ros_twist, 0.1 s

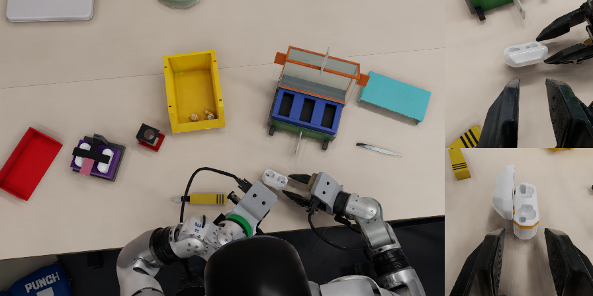R 227 -140 25, 55 74 -39, 81 -59 1, 33. L 201 -70 84, 48 -59 -65, -78 -63 0, 21. Camera 92 33 930, 26 -5 -96, -18 -98 0

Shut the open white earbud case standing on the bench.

right_twist: {linear: {x: 0.009, y: 0.010, z: -0.003}, angular: {x: 0.00, y: 0.00, z: 0.00}}
right_gripper: {position: 0.034}
left_twist: {linear: {x: 0.000, y: 0.000, z: 0.000}, angular: {x: 0.00, y: 0.00, z: 0.00}}
left_gripper: {position: 0.021}
